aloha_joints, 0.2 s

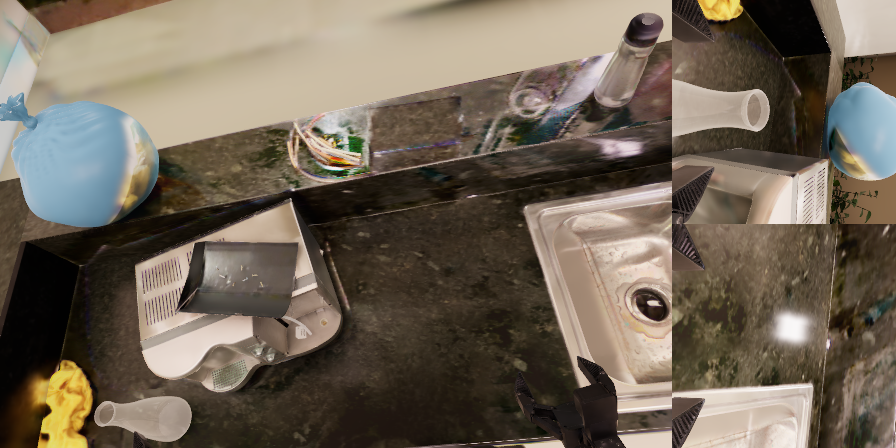R joints 59 -11 -4 -142 -6 22 2, 263 -237 121, 80 10 -59, 14 -99 3, 103. L joints 76 23 41 -117 55 -15 -7, 200 587 224, 89 29 -35, 31 -95 0, 103. Camera 148 -28 1048, 45 16 -88, -8 -97 -22
[1.331, 0.400, 0.722, -2.048, 0.954, -0.269, -0.113, 1.00, 1.030, -0.196, -0.068, -2.474, -0.108, 0.392, 0.042, 1.00]

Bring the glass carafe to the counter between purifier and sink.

[1.237, 0.478, 0.699, -1.996, 0.959, -0.236, -0.079, 0.80, 1.030, -0.196, -0.068, -2.474, -0.108, 0.392, 0.042, 1.00]
